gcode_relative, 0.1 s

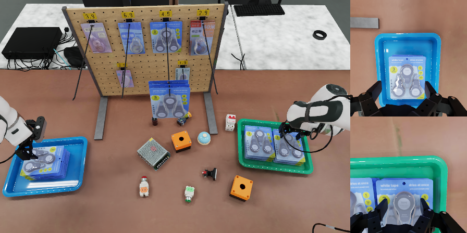R 504 -546 61, 0 1 -100, -13 -99 -1, 71. L 384 545 186, 0 0 -100, -100 -8 0, 89. Camera -4 -2 1010, 55 0 -84, 0 -100 0

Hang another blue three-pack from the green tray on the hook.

T1 G91 G1 X-0.1 Y0.1 Z-0.9 A0.0 B0.2 C-0.2 S29.0
T2 G91 G1 X0.0 Y0.0 Z0.0 A0.0 B0.0 C0.0 S88.8
